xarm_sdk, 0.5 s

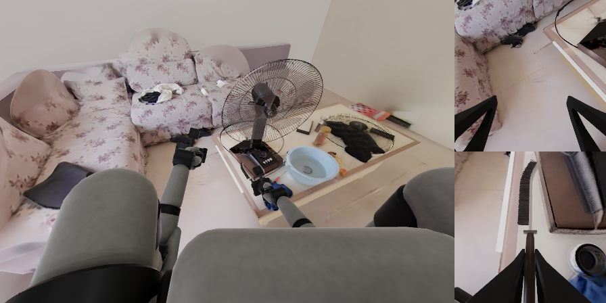R 547 -83 68, 66 30 -68, 41 -91 0, 13. L 592 234 283, 78 10 -62, -7 -97 -24, 89. Base. Camera 63 62 805, 71 1 -70, 0 -100 -1
right.set_servo_cartesian([546.6, -82.7, 67.6, -179.8, -46.8, 24.3])
right.set_gripper_position(121)
left.set_servo_cartesian([591.7, 233.7, 282.5, -158.7, -48.1, -20.0])
left.set_gripper_position(844)
base.move(0.0, 0.0, 0.0)

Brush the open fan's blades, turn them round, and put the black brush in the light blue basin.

right.set_servo_cartesian([524.2, -110.0, 160.1, -188.3, -57.0, 28.5])
right.set_gripper_position(0)
left.set_servo_cartesian([593.9, 145.4, 352.6, -150.0, -51.0, -33.9])
